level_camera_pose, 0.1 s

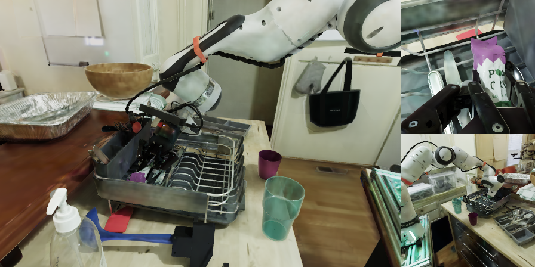R -149 383 517, -42 67 -61, -86 -9 50, 29. Camera 465, 1 44 90, 100 -3 0
R463596379458567439414491550029

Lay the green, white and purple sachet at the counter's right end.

R464593379458567439414491550000
